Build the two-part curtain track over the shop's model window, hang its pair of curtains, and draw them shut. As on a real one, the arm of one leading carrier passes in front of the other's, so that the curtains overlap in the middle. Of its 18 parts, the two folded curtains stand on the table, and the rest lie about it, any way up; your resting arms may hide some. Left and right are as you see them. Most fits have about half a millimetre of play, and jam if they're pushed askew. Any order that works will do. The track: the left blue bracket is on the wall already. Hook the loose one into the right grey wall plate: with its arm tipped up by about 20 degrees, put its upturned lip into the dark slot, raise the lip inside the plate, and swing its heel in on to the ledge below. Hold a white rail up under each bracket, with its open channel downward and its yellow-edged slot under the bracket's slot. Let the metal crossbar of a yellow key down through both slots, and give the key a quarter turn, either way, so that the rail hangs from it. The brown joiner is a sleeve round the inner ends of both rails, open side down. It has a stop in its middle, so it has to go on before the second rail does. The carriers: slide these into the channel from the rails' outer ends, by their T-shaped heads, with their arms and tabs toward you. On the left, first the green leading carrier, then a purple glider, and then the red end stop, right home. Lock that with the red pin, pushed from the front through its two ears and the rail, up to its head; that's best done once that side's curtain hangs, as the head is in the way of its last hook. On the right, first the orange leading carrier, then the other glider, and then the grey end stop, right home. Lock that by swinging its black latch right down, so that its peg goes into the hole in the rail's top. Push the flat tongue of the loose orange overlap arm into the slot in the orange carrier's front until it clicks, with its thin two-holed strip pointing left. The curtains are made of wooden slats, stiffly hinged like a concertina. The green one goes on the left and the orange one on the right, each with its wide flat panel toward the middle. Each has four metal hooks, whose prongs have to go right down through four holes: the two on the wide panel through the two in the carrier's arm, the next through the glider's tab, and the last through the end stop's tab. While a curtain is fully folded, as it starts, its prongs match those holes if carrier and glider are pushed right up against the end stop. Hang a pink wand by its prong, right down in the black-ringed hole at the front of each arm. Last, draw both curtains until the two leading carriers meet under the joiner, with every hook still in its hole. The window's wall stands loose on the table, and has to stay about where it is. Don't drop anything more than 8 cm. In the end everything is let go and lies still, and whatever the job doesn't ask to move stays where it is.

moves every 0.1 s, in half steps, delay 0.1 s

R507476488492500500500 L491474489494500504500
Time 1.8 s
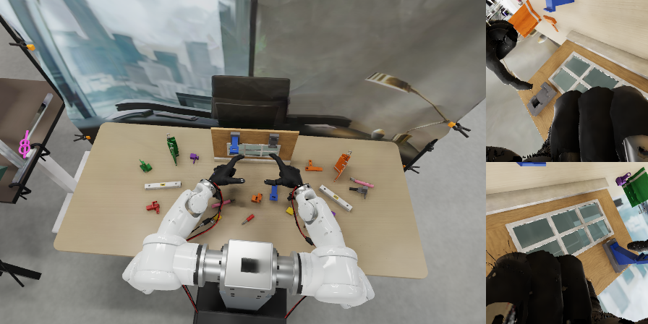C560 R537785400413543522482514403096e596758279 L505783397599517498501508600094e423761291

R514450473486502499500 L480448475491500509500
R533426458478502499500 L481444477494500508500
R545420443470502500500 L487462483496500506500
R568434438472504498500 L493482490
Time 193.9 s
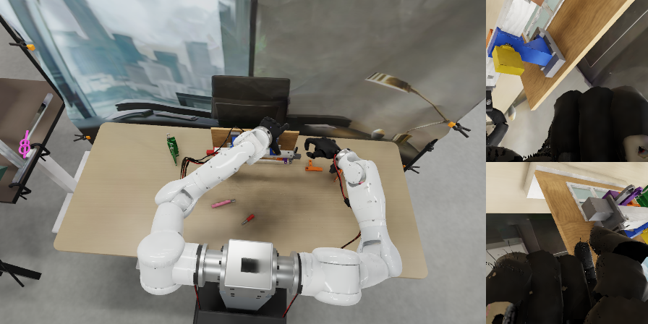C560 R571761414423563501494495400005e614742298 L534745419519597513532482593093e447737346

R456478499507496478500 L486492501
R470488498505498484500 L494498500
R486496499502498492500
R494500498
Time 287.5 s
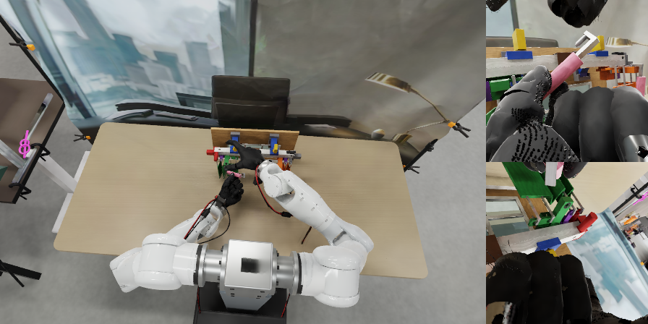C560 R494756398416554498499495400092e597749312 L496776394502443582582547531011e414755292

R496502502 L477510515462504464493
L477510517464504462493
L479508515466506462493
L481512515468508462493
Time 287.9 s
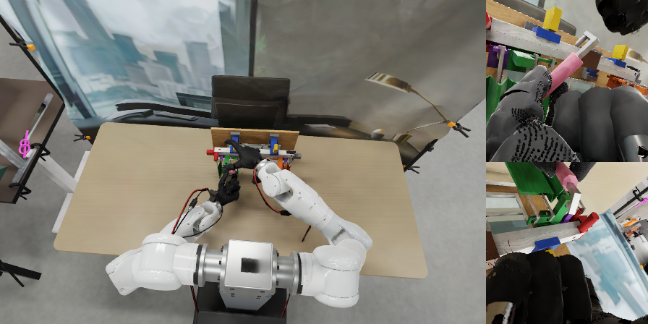C560 R493756398416554498499496400092e596749313 L492779397493466594593532518011e412754291

L483512515469508460493
L487514515474506464493
L491514513478506467493
L496510508484506475493e517514491
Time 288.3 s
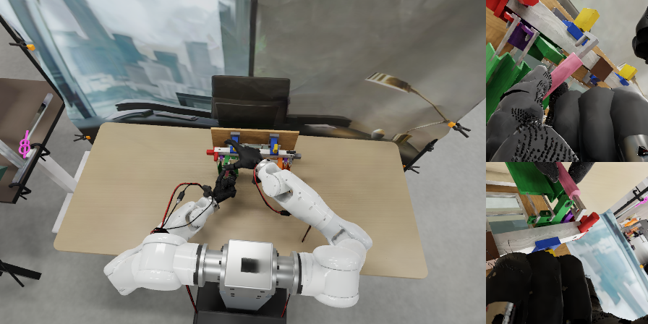C560 R493756398416555499499496400092e596749313 L490782400492490599599507509011e412754290

L496506506491504485493e521516487
L496504502496500492493
hold
hold
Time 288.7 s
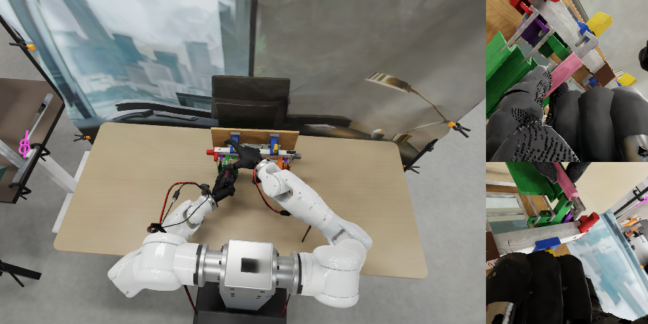C560 R493756398416555499499496400092e596749313 L489783401494497600600498506011e414756289

hold
L498502498498502498493
L496504498494502498493
L496508498
L498506500e517510485
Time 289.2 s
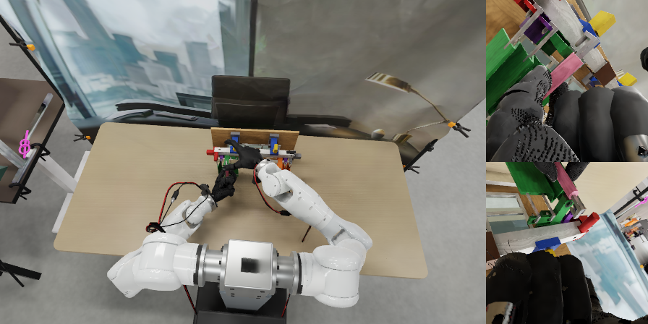C560 R493756398416555499499496400092e596749313 L489784401495499600600497505011e414756289

L500506500e523514483
L498508500
L498508500
L500508500
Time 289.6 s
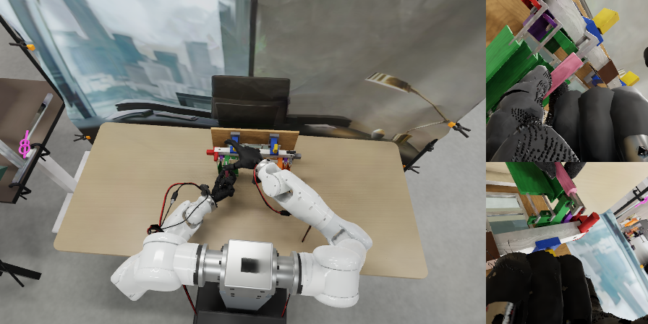C560 R493756398416555499499496400092e596749313 L489785401495500600600497505011e417758287

L500506500
L500506500e519510489
L502508500e523512487
L500508500
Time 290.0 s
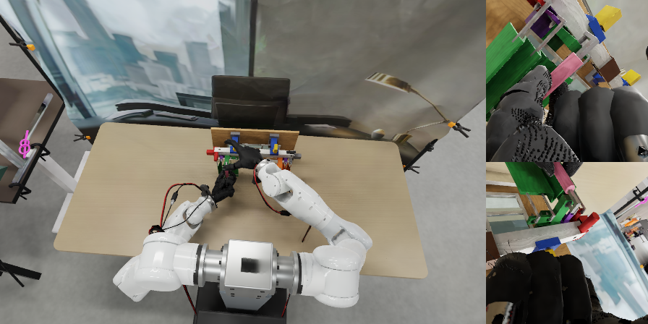C560 R493756398416555499499496400092e596749313 L489786401495499600600497505011e419759286

L498508500
L500508500
L500508500
L500506500e516508493
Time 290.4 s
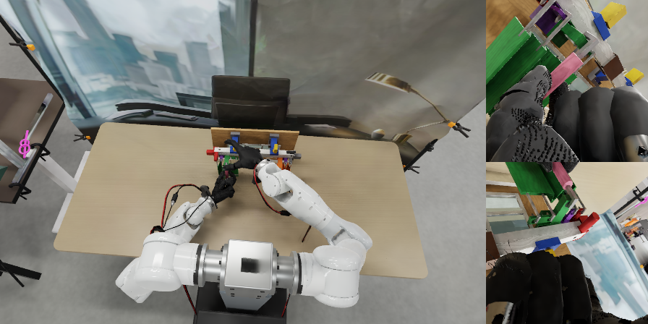C560 R493756398416555499499496400092e596749313 L489788401494500600600497506011e421760285

Le514508493
hold
hold
hold
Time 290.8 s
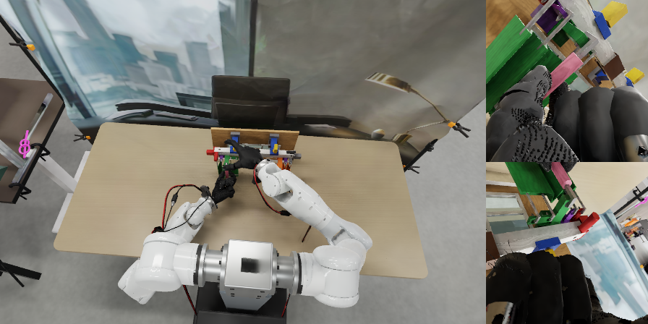C560 R493756398416555499499496400092e596749313 L489788401494499600600497505011e422760284

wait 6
L500502500500500500516
L500502500500500500516
L500502500500500500509
L502496502
L502496502
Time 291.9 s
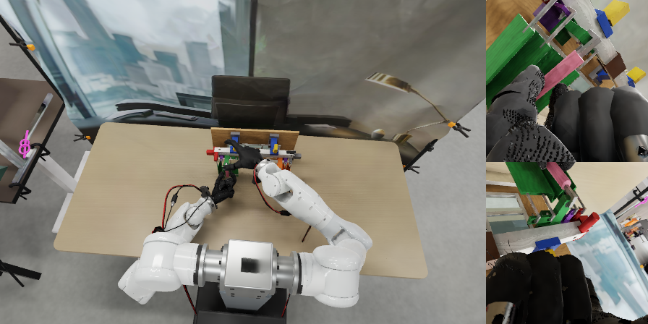C560 R493756398416555499499496400092e597749313 L488789401494500600600497506020e422760284

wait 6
R530492496512502499500 L501498478
R560484494522506501500 L501498454
R583490489526510502485 L498502442497506516500
R591496482528510502485 L497500444496514532500
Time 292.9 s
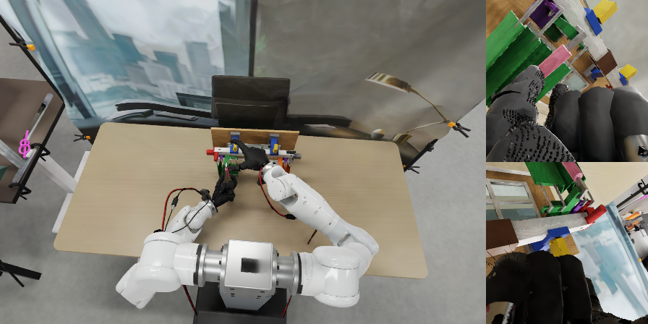C560 R503753397416553510495510401085e603747305 L489789394496500600600501504020e418758281

R595510480526508500476 L492488462495520542496
R595514480526508500483 L489484477495522548500
R593522482524510501476 L484474495497522552493e449464525
R591528482524508501483 L482470505497524552494e456466539
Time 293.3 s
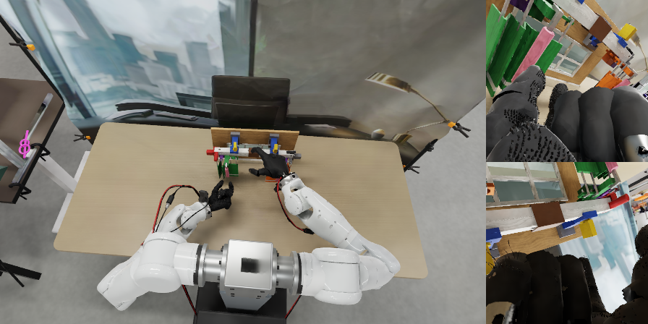C560 R519754394416548523489528404054e613744292 L488788388509505599595530490017e409752281

R589534485524508501475 L479462519497524550495
R585540489524510501483 L478464525497522550500
R576544491524510501478 L480466533497522552492
R570546496524510501486 L484470537497524552495
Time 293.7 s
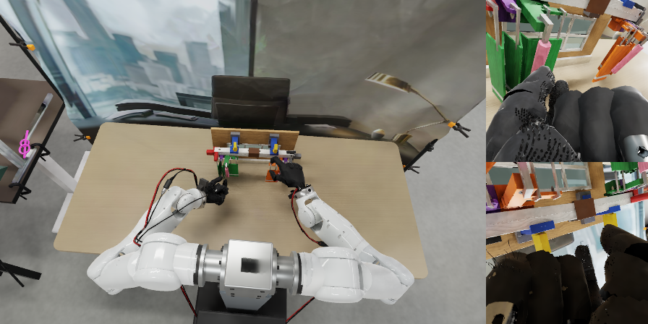C560 R537760391417540539483548414012e617741283 L483783391524518596570565470000e403745294

R560554504528510500489 L488474541499522544500
R553562511530512502500 L490482539498518540500
R531554514522510503500 L496490528498512528500
R513538515514506501500 L501490520501508518500
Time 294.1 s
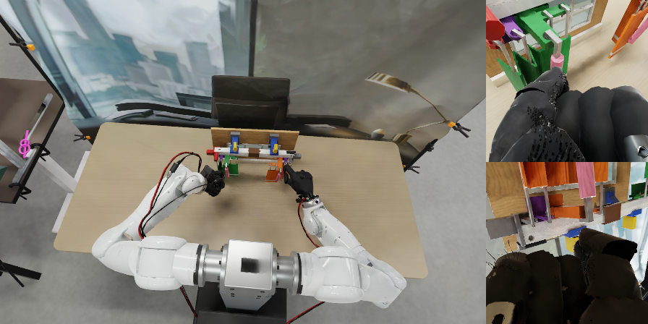C560 R548770392420530552476564427000e612746281 L481779398530528591545581461000e403743307

R505514510508502502500 L501498510501504510500
R502506506
hold
hold
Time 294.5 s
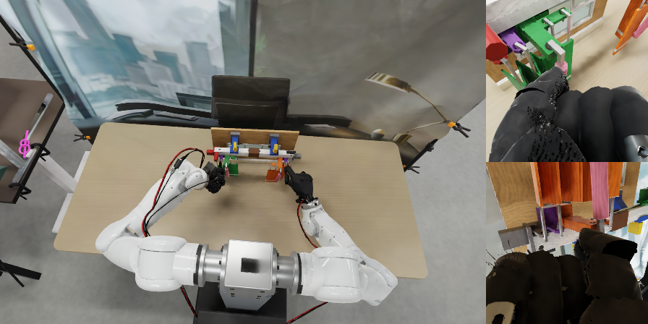C560 R548772394420528554475566429000e609749283 L482779399530528591541582461000e405743311

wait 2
R498498506 L498500506
R499498512 L499498512
R499498512 L501498512
R499498512498500498500 L503498510e495486514
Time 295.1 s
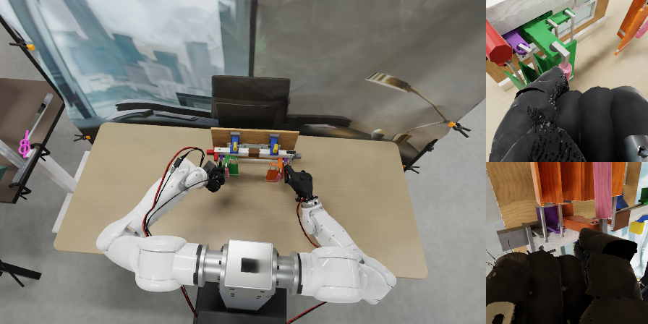C560 R548772395420527554475567430000e609749284 L481779401530529591540583461000e405743312

R499498512 L501500512e493482518
R501496512 L495500512
R501496514 L497500512
R501498514 L499498514500498500500
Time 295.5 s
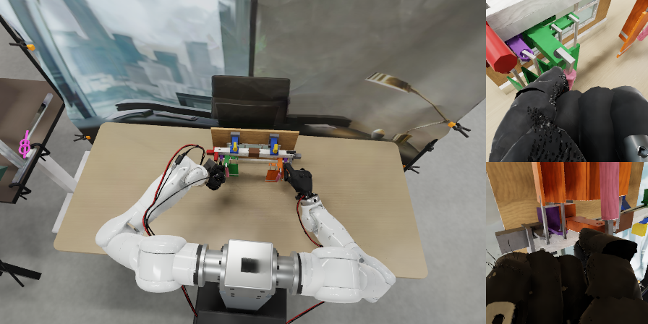C560 R548772397420528553476566429000e608750285 L482779403530529591540583461000e405741314

R501498512 L501498512
R496498506 L506500506e497486514
R490500503 L512500501e495484516
R490500503 L508500502
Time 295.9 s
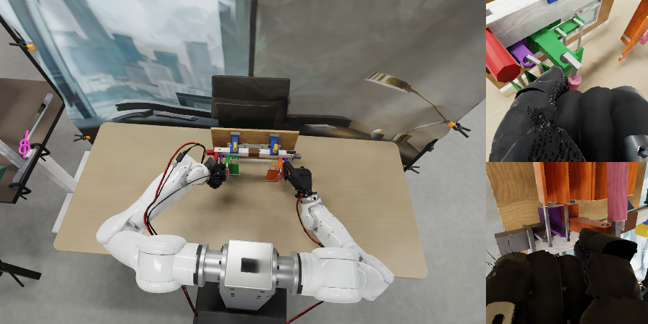C560 R547771399420528554476566429000e608750286 L483779404530529591541582461000e405740316

R486500501 L510500501
R486498501 L512500501
R488498501 L510498499
R488498501 L510498499
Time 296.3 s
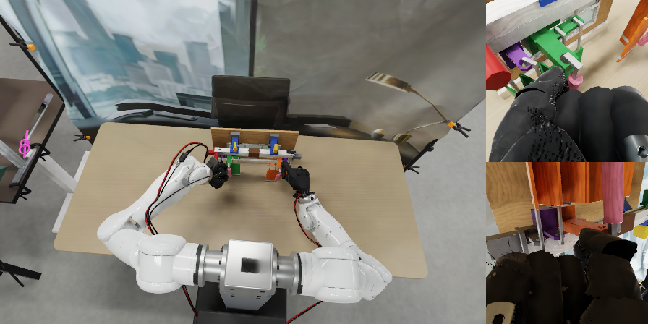C560 R545772399421528554476566429000e606751287 L485779404530529591541583461000e406739318

R486500501 L514498499e499490514
R488500501 L512498499e497486514
R488500501 L510500499
R486500501 L512500501
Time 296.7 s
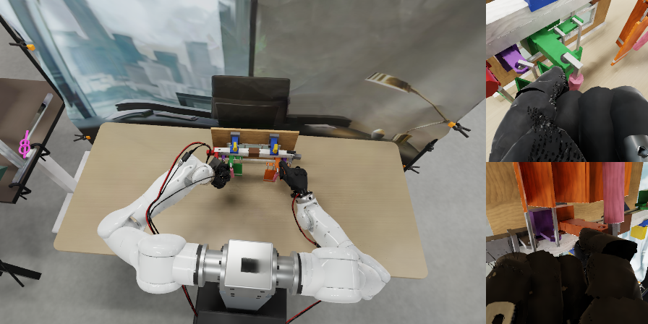C560 R543772399420528554476566429000e606752287 L487779404530529591541582461000e406739319

R486498501 L512500499
R486498501 L510498499
R486500501 L512498499
R488500501 L512498499e501492512
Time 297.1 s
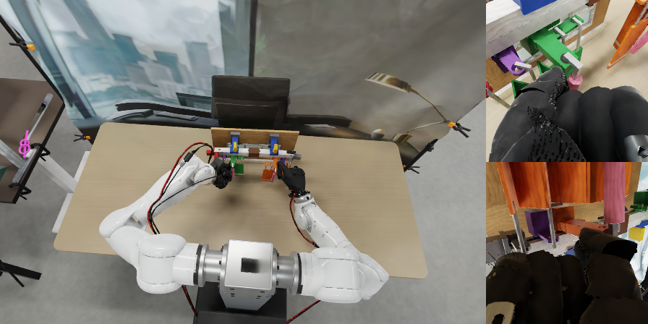C560 R540772399421528554476566429000e605752287 L489779404529529591541583461000e407739321

R488500501 L512500501e501490514
R486500501 L512500501
R488500499 L510500501
R486498499 L512498499
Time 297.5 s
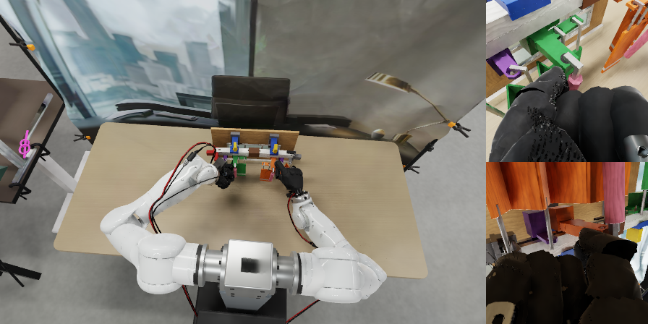C560 R538772400421528554476566429000e604753288 L491779404530529591541583461000e407738322

R484500501 L512500499
R486500499 L510500499
R488500501 L512500499e503492512
R486500501 L514500499e503490514
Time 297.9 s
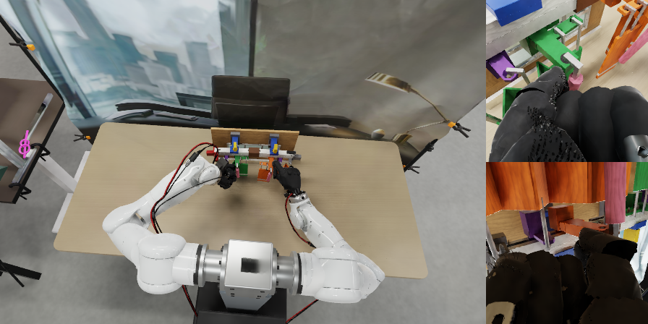C560 R536771400421528554476566429000e603754288 L494779404529529591541582461000e409739323

R488500501 L510498499
R488500499 L510500499
R486500499 L514500499
R486500499 L512500499
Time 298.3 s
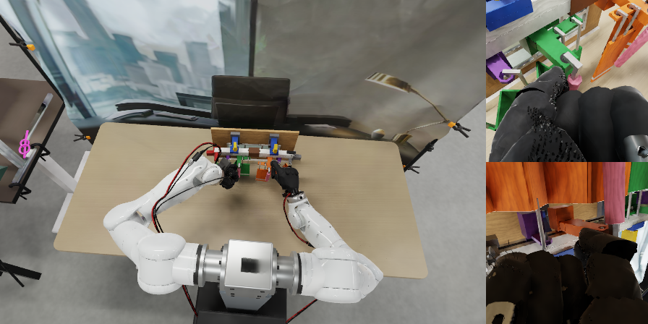C560 R534771400421528554476566429000e602754288 L496779404529529591541583461000e409738325

R486500499 L510500499
R484502501 L512500499
R486500501 L512500499
R486500499 L512500499e503492512
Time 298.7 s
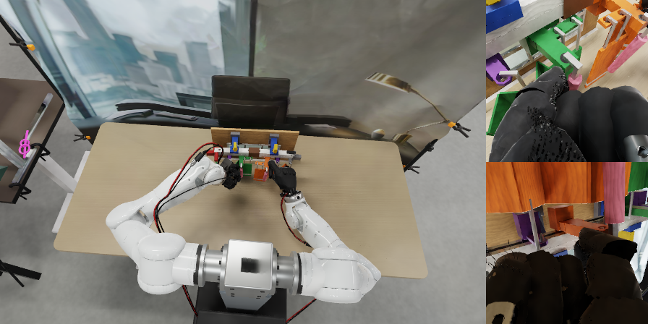C560 R531771400420528554476566429000e600755289 L498779404529529591541583461000e411738326

R486502499 L514500499e503490514
R486500499 L510500499
R486500499 L510500501
R486502501 L514500499
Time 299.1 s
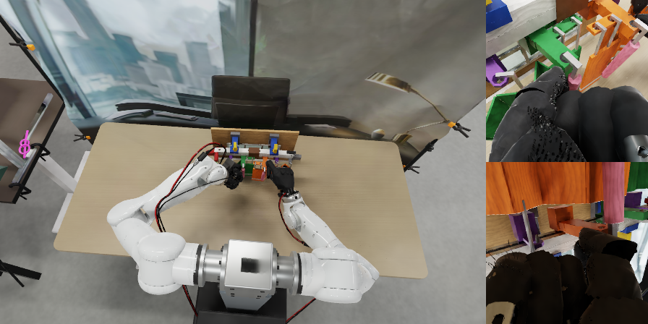C560 R529771400421528554476566429000e599756289 L500779404529529591540583461000e411737328

R486500501 L512498499
R488500501 L512498499
R486500499 L514500499
R488500499 L512500499
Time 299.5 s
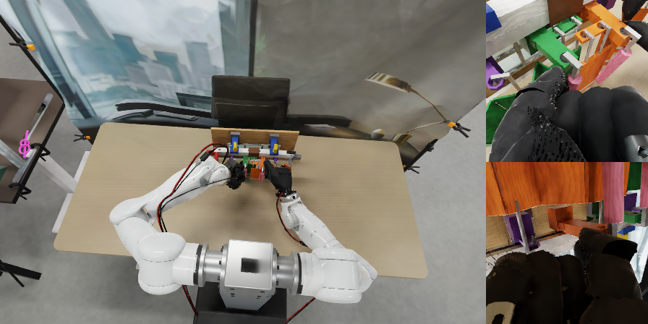C560 R527771400421528554476566429000e598756290 L503779404529529591541583461000e413738329

R488502501 L510500499e503492510
R488502501 L510500499e503490512
R488500499 L508500500
R488500499 L510498499
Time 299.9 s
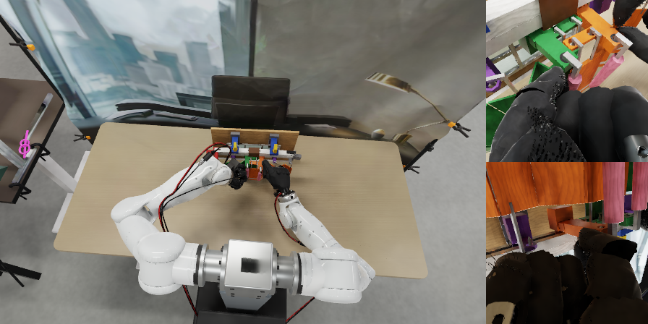C560 R525772400421528554475566429000e597757290 L504779404529529591540583461000e414737330

R488500499 L512498499
R500500500 L500500500500500500500
R500500500
hold
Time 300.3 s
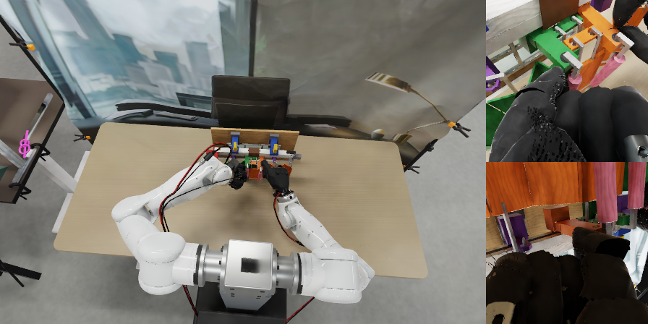C560 R524771400420528554476566429000e597757290 L504779404528529591540583461000e414737331

hold
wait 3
R506500496 L496500496
R511500491 L490500493
R512500471 L486502473
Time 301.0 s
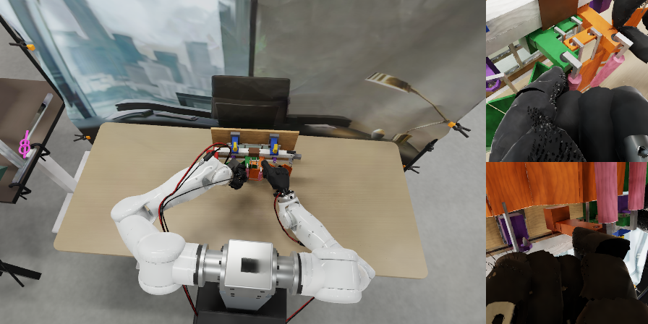C560 R525772399420529553476566429000e598757289 L504779403529529591540583461000e413737329

R507500453 L489502455
R514502435500502500515 L480502437500500500515
R524500426500502500515 L470502428500500500515
R528502430500500500529 L464504434498498502529
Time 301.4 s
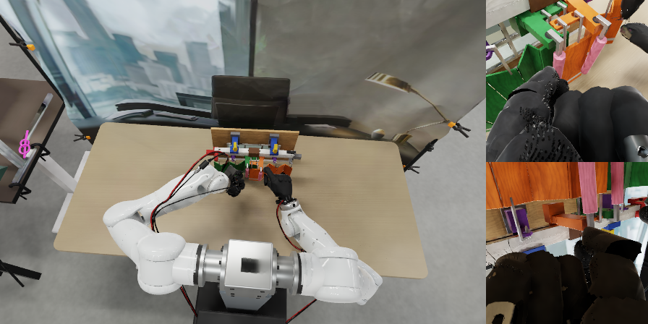C560 R528772388421528554475566429010e602754282 L500779392529529591541583461011e407735324

R526500438500500500519 L468502442498500502519
R527500442500500500526 L469500446500500500526
R526500440500500500519 L469502446500498500519
R523502447500500500522 L471502450500498500522
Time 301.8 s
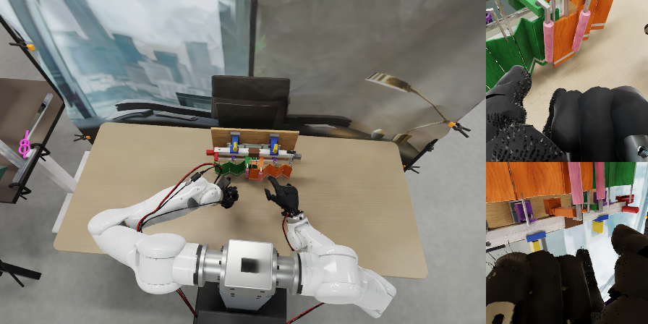C560 R533771377421528554476566429041e608750274 L494779381529529591540583461041e399732317

R521502453500500500514 L475502455500500500515
R516500469500500500511 L480502469500500500512
R511500479500500500507 L485502479498500502507
R505498490 L491502491
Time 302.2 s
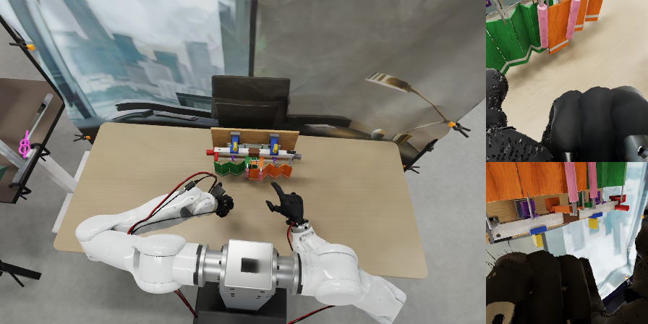C560 R536772369421529554476566429061e611746269 L490779374530529591540583461063e394728311

R504498496 L496502498
L496502502
L496502502
L496502500
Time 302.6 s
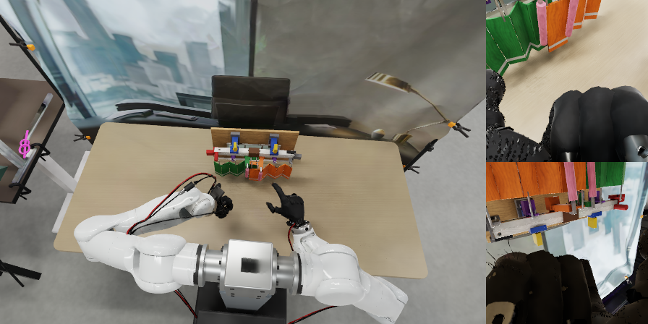C560 R536772368421529554476566429063e612745269 L490779373530529591540583460064e394728311

hold
hold
hold
hold
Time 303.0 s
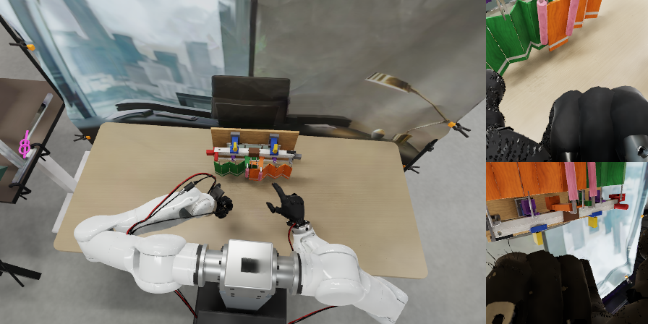C560 R537772368421528554476567429063e612745269 L490779373529530591540583460064e394728311

hold
hold
hold
hold
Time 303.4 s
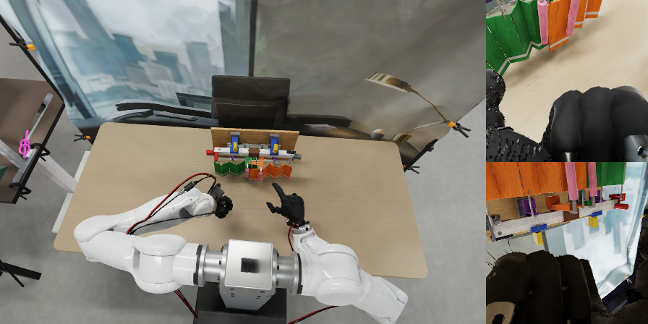C560 R537771368421528554476567429063e612745269 L490779373529530591540583460064e394728311

hold
hold
hold
hold
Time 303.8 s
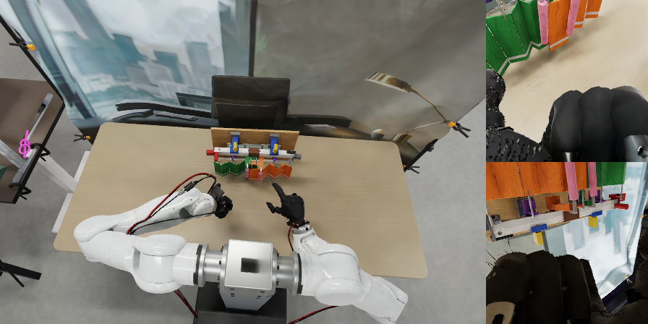C560 R537771368421528554476567429063e612745269 L490779373529530591540583460064e394728311

done
